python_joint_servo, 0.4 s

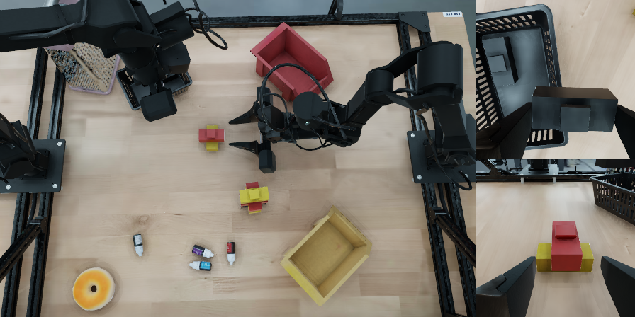R joints -8 125 36 74 -9 -3, 56 5 44, 1 97 -26, 100 -1 0, 48. L joints 26 101 76 -64 0 9, 138 166 109, 1 -3 -100, -96 -29 0, 57. Camera -201 -2 802, 25 0 -97, -3 -100 -1
right.servo_j([-0.148, 2.183, 0.628, 1.295, -0.161, -0.045])
right.gripper.move(0.048)
left.servo_j([0.461, 1.754, 1.333, -1.114, 0.008, 0.152])
left.gripper.move(0.057)

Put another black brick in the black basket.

right.servo_j([-0.165, 2.098, 0.534, 1.305, -0.179, -0.052])
left.servo_j([0.670, 1.663, 1.171, -1.038, 0.009, 0.207])
left.gripper.move(0.046)
